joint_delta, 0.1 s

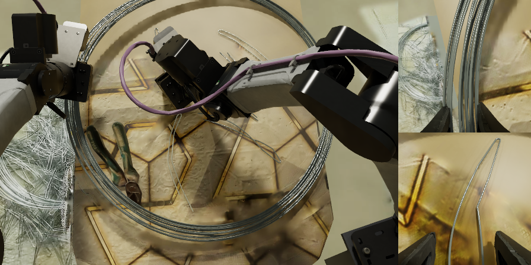R joints 38 123 67 8 11 12, 426 -22 23, 64 25 -72, 37 -93 0, 45. L joints -19 117 81 -26 -1 11, 461 157 70, 45 -13 -88, -47 -87 -11, 19. Camera 1 -1 852, 33 -3 -94, -31 -95 -8

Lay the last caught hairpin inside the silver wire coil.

R502480508454497505499 L500500500500500500494
